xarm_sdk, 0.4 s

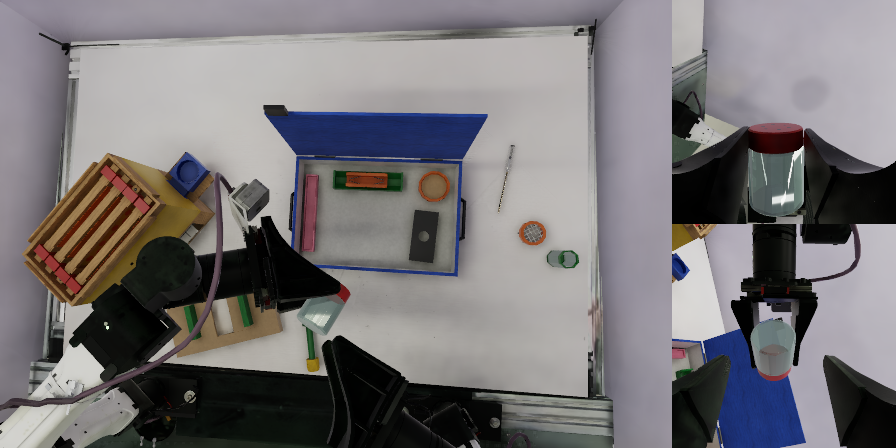R 198 -127 381, 53 84 7, 29 -26 92, 80. L 277 -110 355, 19 -92 -33, 31 -26 91, 43. Camera 327 -194 896, 5 13 -99, 4 -99 -13
right.set_servo_cartesian([197.9, -127.0, 380.8, 85.6, -22.3, 149.5])
right.set_gripper_position(667)
left.set_servo_cartesian([276.7, -110.1, 355.4, 110.0, 13.8, 16.8])
left.set_gripper_position(362)

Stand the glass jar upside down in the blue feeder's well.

right.set_servo_cartesian([215.5, -113.6, 374.5, 85.8, -22.5, 149.6])
left.set_servo_cartesian([277.3, -109.9, 357.3, 110.0, 13.5, 17.0])
left.set_gripper_position(0)
